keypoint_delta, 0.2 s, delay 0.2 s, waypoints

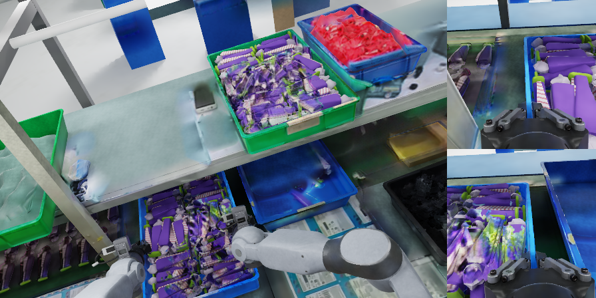R -173 1018 764, -19 59 79, 97 0 23, 10. L -522 1018 710, -19 59 79, 97 1 23, 10. Camera 1096, -15 66 73, 98 22 0

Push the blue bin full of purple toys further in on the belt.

R500500499488502498512502503 L500500500512501502489501497
